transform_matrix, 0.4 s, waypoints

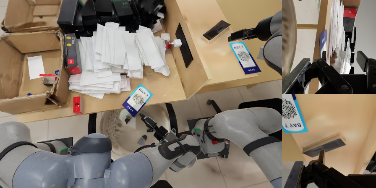R 349 -507 395, 48 -1 -87, -1 100 -2, 88. L 124 -67 53, 78 61 -14, 10 9 99, 60. Camera -12 0 852, 33 -9 -94, -15 -99 5
right matrix: -0.875 -0.006 0.484 0.349 -0.015 1.000 -0.014 -0.507 -0.484 -0.019 -0.875 0.395; gripper: 0.088
left matrix: -0.622 0.105 0.776 0.124 0.783 0.094 0.615 -0.067 -0.008 0.990 -0.140 0.053; gripper: 0.060

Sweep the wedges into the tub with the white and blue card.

left matrix: -0.628 0.106 0.771 0.116 0.778 0.094 0.621 -0.075 -0.007 0.990 -0.141 0.051
